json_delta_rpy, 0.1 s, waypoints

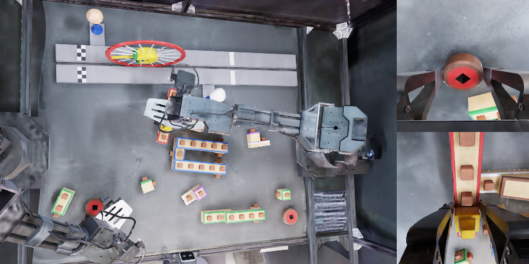R 81 60 54, 0 0 -100, -25 -97 0, 31. L -156 250 19, 18 17 -97, -68 74 0, 51. Camera -4 197 870, 7 -27 -96, -2 -96 27

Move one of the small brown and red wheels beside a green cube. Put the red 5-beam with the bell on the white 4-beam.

{"right": {"position": {"x": -2.2, "y": -1.6, "z": -8.7}, "rotation": {"roll": -0.5, "pitch": 0.2, "yaw": 0.1}, "grip": 0.00}, "left": {"position": {"x": 2.8, "y": 1.2, "z": -3.0}, "rotation": {"roll": 0.5, "pitch": -0.5, "yaw": 0.3}, "grip": 0.16}}
